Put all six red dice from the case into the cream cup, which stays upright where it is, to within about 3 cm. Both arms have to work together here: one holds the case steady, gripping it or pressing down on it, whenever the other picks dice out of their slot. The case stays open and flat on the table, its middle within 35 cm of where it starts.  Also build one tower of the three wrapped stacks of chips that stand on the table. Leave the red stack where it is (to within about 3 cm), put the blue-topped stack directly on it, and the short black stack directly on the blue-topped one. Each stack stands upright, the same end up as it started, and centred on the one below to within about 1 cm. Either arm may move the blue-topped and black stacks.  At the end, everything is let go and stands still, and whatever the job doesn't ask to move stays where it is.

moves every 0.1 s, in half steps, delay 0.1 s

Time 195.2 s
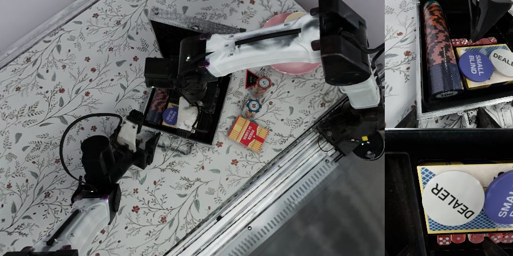C577 R497685313500600500403500525067 L468685293542554573589489456062

R500520506 L498508493494496498490
R500516506 L498508493493496496490
R500512506 L498508493493496496490
R499508504 L498508493493496496490
R499508504 L498508493494496498490
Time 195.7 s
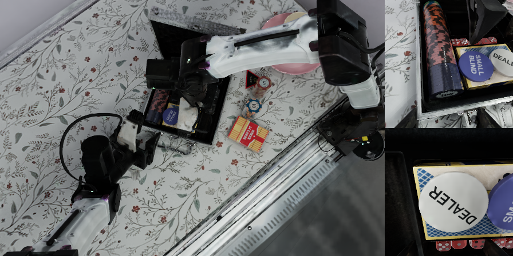C577 R497687313499600500403499525067 L468685293542554573589489456062

R502508504 L498508493494496498490
R502508504 L498508493494496498490
R503508503 L498510493493496496490
R503508503 L498508493493496496490
R503508503 L498510493493496496490
R504508501 L498510493493496496490
R503506500 L498508493494496498490
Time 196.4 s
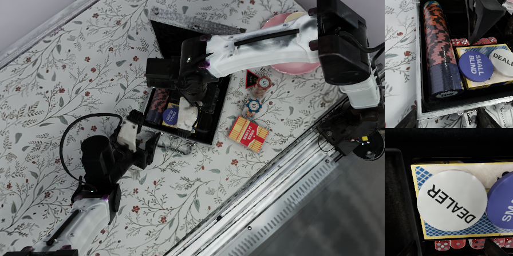C577 R497687313499600500403499525067 L468685293542554573589489456062

R503506500 L498508493493496496490
R503506500 L498508493493496496490
R503506500 L498508493493496496490
R501506501 L498510493493496496490
R501506501 L498508493493496496490
R501506501 L498508493493496496490
R501506501 L498508493494496498490
R501506501 L498508493493496496490
R501506501 L498508493493496496490
R501504501 L498510493493496496490
R501506501 L498508493493496496490
R501506501501502499487 L498508493493496496490
R501506499501502499487 L498508493494496498490
R501506499500502497491 L498508493493496496490
R500508497 L498508493493496496490
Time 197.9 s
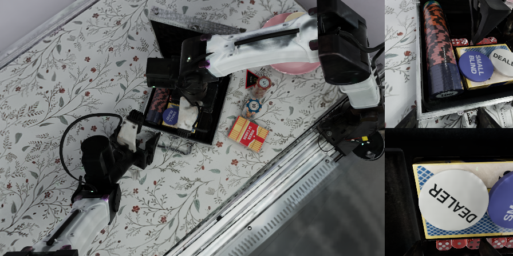C577 R497687313499600500403499525056 L468685293542554573589489456062

R499494499 L498510493493496496490
R499480499 L498510493493496496490
R496468499 L498510493493496496490
R493456499 L498508493494496498490
R492452500 L498508493493496496490
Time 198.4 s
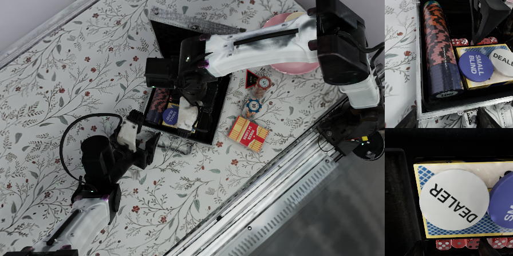C577 R497687313500600499403500525055 L468685293542554573589489456062

R489452501 L498508493493496496490
R486454501500502503500 L498508493493496496490
R482458502 L498508493493496496490
R480466501 L498508493493496496490
R480472501 L498508493493496496490
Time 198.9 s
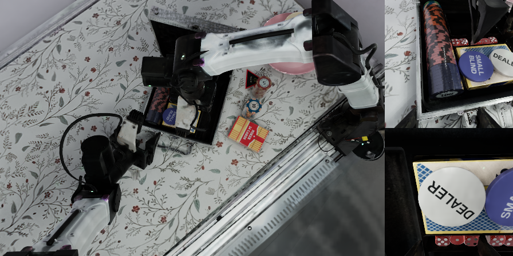C577 R497686314503600499403504526055 L468685293542554573589489456062

R483472501502500507500 L498508493493496496490
R483470501502500507500 L498508493493496496490
R483470501502500507500 L498510493493496496490
R483470501502500507500 L498508493493496496490
R483470501502500507500 L498508493493496496490
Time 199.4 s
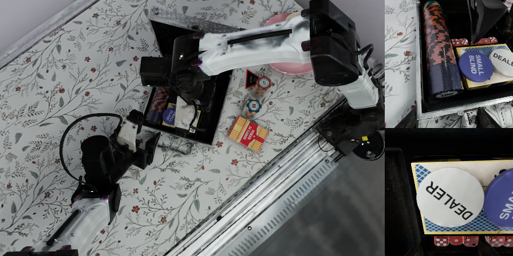C577 R497686314504600499403504526055 L468685293542554573589489456062

R483470501502500507500 L498508493493496496490
R486470501502500507500 L498508493493496496490
R490474499502500507500 L498510493493496496490
R497480497 L498508493493496496490
R500484497 L498510493493496496490
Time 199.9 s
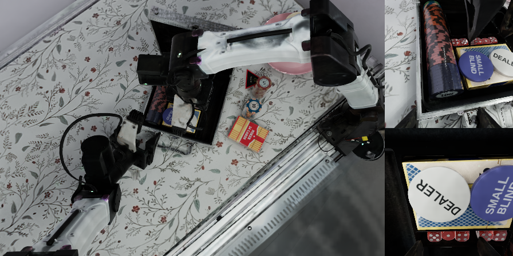C577 R495685314503600500403503526055 L468685293542554573589489456062

R500484497 L498508493493496496490
R498484496 L498508493493496496490
R498484496 L498508493493496496490
R497486497 L498508493493496496490
R497488497 L498508493493496496490
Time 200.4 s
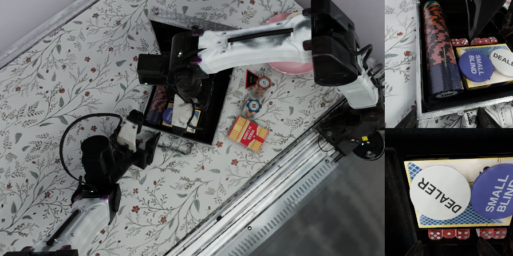C577 R495684314502600500403502526055 L468685293542554573589489456062

R500496497 L498510493493496496490
L498508493493496496490
R501504499 L498510493493496496490
R503504500 L498508493493496496490
R501504501 L498508493493496496490
R501504501 L498510493493496496490
R501504499 L498508493493496496490
R501504499 L498508493493496496490
R501504499 L498508493493496496490
R501504501 L498508493493496496490
R501510499499500499495 L498508493493496496490
R503514497500500497495 L498510493493496496490
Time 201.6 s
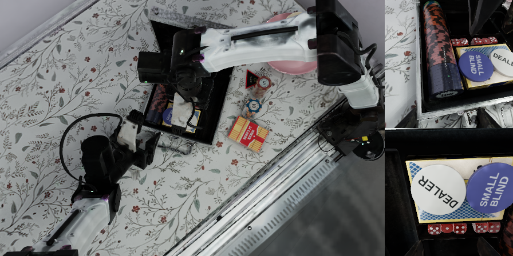C577 R495682314501600500404501526054 L468685293542554573589489456062

R504518496 L498508493493496496490
R505522494 L498508493493496496490
R504524496 L498508493493496496490
R501522496 L498508493493496496490
R498522496 L498508493493496496490
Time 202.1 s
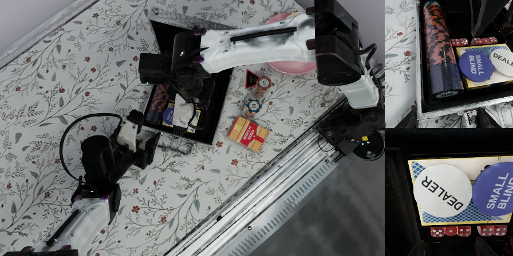C577 R496683314502600500404502527051 L468685293542554573589489456062

R498526496 L498508493493496496490
R500528497 L498508493493496496490
R498528496 L498508493493496496490
R498530496 L498508493493496496490
R498532496 L498508493493496496490
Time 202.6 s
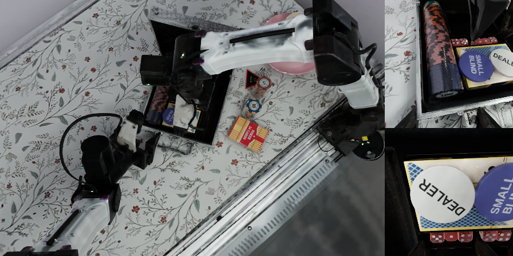C577 R496685314501600500404501527051 L468685293542554573589489456062

R498528496 L498508493493496496490
R498524496 L498508493493496496490
R500524497 L498508493493496496490
R503522497 L498508493493496496490
R503522497 L498508493493496496490
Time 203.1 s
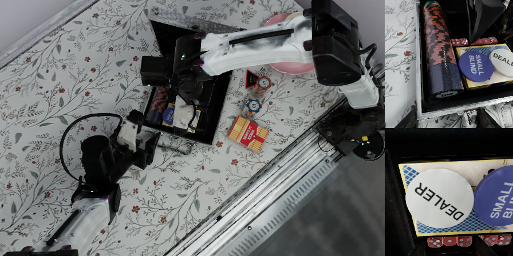C577 R495686314500600500404500527051 L468685293542554573589489456062

R503522497 L498510493493496496490
R503520497 L498508493493496496490
R504520498 L498508493493496496490
R504518498 L498508493493496496490
R503514500 L498510493493496496490
